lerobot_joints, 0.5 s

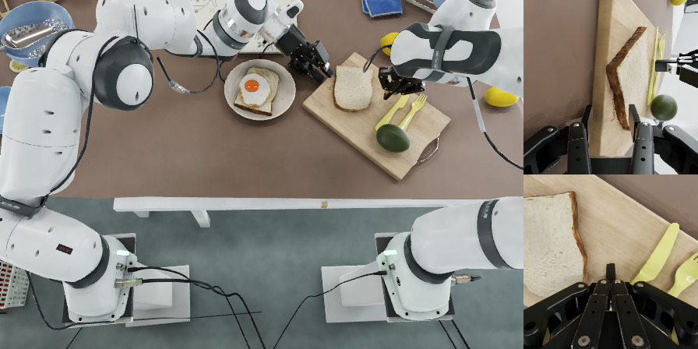R joints 8 -13 -5 -153 13 142 8, 414 -354 47, 3 17 -99, -23 -96 -17, 0. L joints -25 53 -23 -76 -50 118 25, 485 -191 32, -47 -74 -49, -26 -41 87, 42. Camera -140 7 901, 36 -2 -93, -1 -100 2
{"right_j1.pos": 7.9, "right_j2.pos": -12.7, "right_j3.pos": -5.5, "right_j4.pos": -152.9, "right_j5.pos": 13.2, "right_j6.pos": 141.7, "right_j7.pos": 7.5, "right_grip.pos": 0, "left_j1.pos": -24.6, "left_j2.pos": 52.6, "left_j3.pos": -23.4, "left_j4.pos": -76.0, "left_j5.pos": -49.8, "left_j6.pos": 118.4, "left_j7.pos": 25.3, "left_grip.pos": 48}

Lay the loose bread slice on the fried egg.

{"right_j1.pos": 9.0, "right_j2.pos": -10.5, "right_j3.pos": -4.9, "right_j4.pos": -153.1, "right_j5.pos": 15.3, "right_j6.pos": 144.9, "right_j7.pos": 8.0, "right_grip.pos": 0, "left_j1.pos": -24.5, "left_j2.pos": 52.3, "left_j3.pos": -23.3, "left_j4.pos": -76.2, "left_j5.pos": -49.1, "left_j6.pos": 118.2, "left_j7.pos": 24.9, "left_grip.pos": 48}
